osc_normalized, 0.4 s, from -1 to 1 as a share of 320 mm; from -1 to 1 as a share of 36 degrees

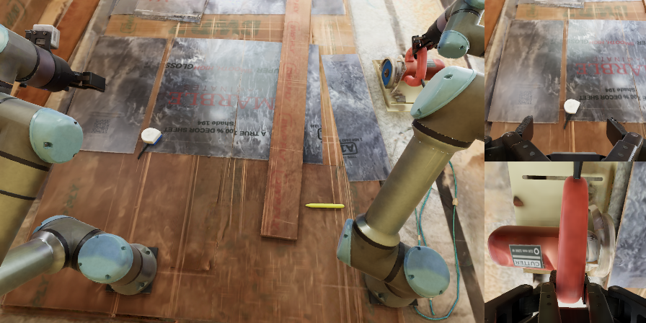R 796 -581 190, 36 -1 -93, -5 100 -3, 30. L 373 456 424, 48 -1 -88, -2 -100 -1, 88. Camera -120 36 992, 46 3 -88, 4 -100 -1

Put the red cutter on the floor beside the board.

[0.042, -0.060, 0.001, 0.000, 0.000, 0.000, 0.99, 0.000, 0.000, 0.000, 0.000, 0.000, 0.000, -0.99]
